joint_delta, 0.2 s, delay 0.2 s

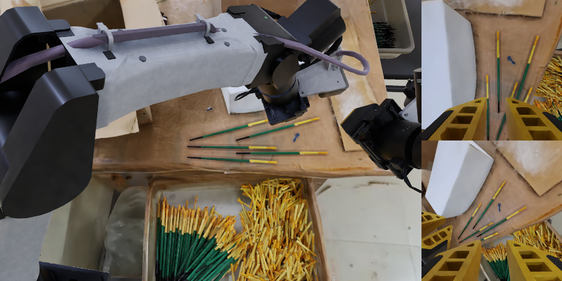R joints 22 80 37 -11 -5 56, 308 -169 175, 52 31 -80, -39 -75 -54, 23. L joints -46 129 101 -41 -1 24, 365 -57 148, 27 -24 -93, -91 -37 -17, 17. Camera 58 5 651, 39 12 -91, 14 -99 -7

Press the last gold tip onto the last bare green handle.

done
